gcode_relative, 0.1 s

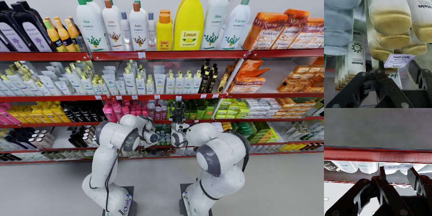R 517 -172 630, 63 -6 77, 7 100 2, 40. L 536 129 146, 58 33 -74, -40 91 9, 44. Camera -129 -18 1276, 66 -4 -75, -4 -100 1

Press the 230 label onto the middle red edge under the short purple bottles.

T1 G91 G1 X-0.3 Y0.3 Z-0.2 A0.0 B0.0 C0.0 S27.6
T2 G91 G1 X0.0 Y0.0 Z0.0 A0.0 B0.0 C0.0 S28.0
